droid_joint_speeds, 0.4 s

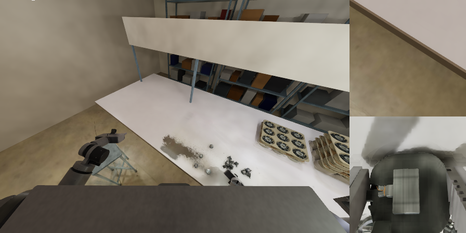R joints 84 -93 57 65 -45 -67 107, 262 -469 20, 33 -47 -82, 82 57 0, 32. L joints -82 -88 111 -116 18 62 -22, 507 421 244, 75 -1 -66, -1 -100 1, 78. Torso joints 140. Base. Camera 80 -1 890, 69 0 -72, 0 -100 1

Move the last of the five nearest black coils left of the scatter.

[-0.07, 0.00, 0.01, 0.36, 0.03, -0.20, -0.23, 1.00, 0.00, 0.00, 0.00, 0.00, 0.00, 0.00, 0.00, 0.02, 0.000, 0.000, 0.000, 0.000]
